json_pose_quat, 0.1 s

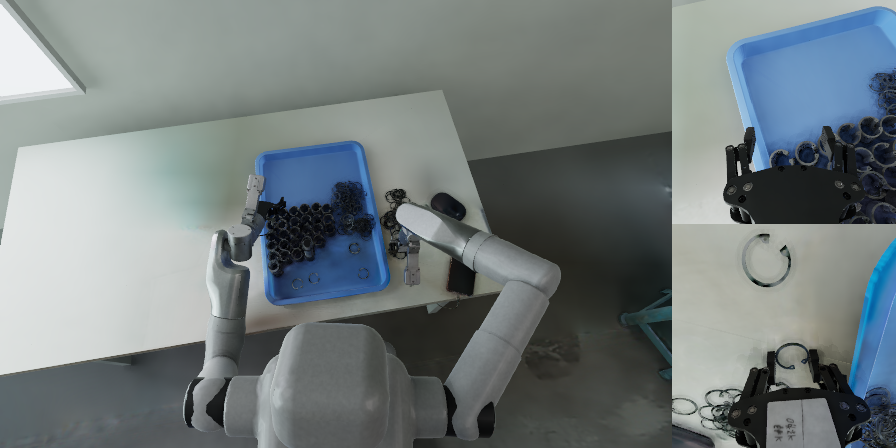R 438 -191 10, 1 1 -100, -10 99 1, 34. L 563 225 118, 80 -12 -59, -14 -99 1, 70. Camera 24 -5 1199, 39 2 -92, 3 -100 -1
{"right": {"position": [0.438, -0.191, 0.010], "rotation": [0.003, -0.050, 0.999, 0.004], "gripper": 0.034}, "left": {"position": [0.563, 0.225, 0.118], "rotation": [0.034, 0.889, -0.060, 0.453], "gripper": 0.070}}

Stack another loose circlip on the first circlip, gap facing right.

{"right": {"position": [0.438, -0.192, 0.015], "rotation": [0.003, -0.051, 0.999, 0.004], "gripper": 0.028}}
